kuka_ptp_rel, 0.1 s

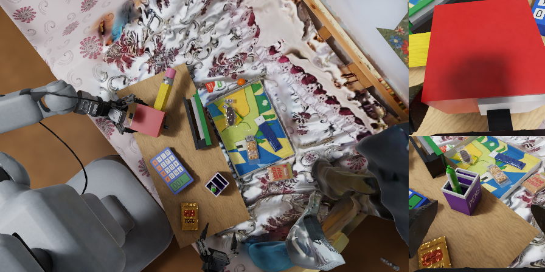R joints -114 60 72 133 31 -34 -46, 311 -264 274, 66 48 -57, 53 -84 -10, 93. L joints 103 -36 -42 -124 -16 17 37, 332 197 179, 47 -57 -68, -84 -51 -16, 95. Camera 438 -45 1390, 2 5 -100, 78 -63 -1

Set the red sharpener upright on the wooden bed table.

R: PTP_REL {A1 1.26, A2 -2.23, A3 -1.25, A4 -0.63, A5 1.33, A6 -0.70, A7 -0.15}
R: GRIP(92.3)
L: PTP_REL {A1 -0.02, A2 0.21, A3 0.21, A4 -0.05, A5 0.84, A6 -1.50, A7 -0.14}
L: GRIP(55.0)
